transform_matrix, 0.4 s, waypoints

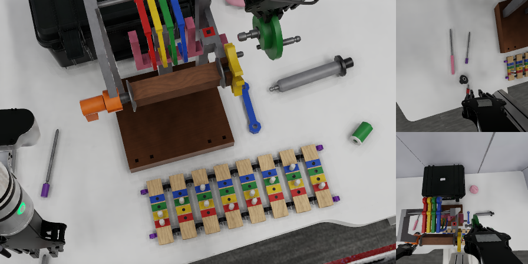R 424 -111 270, 15 1 -99, 2 -100 -1, 8. L 263 249 67, -18 1 -98, -23 -97 3, 22. Camera 110 69 822, 32 -9 -94, -27 -96 0
right matrix: 0.989 0.021 0.145 0.424 0.019 -1.000 0.012 -0.111 0.145 -0.009 -0.989 0.270; gripper: 0.008
left matrix: 0.956 -0.232 -0.181 0.263 -0.234 -0.972 0.008 0.249 -0.178 0.035 -0.983 0.067; gripper: 0.022

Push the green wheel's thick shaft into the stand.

right matrix: 0.988 0.009 0.157 0.427 0.008 -1.000 0.005 -0.106 0.157 -0.003 -0.988 0.271; gripper: 0.000
left matrix: 0.947 -0.265 -0.179 0.262 -0.265 -0.964 0.027 0.256 -0.180 0.021 -0.983 0.064
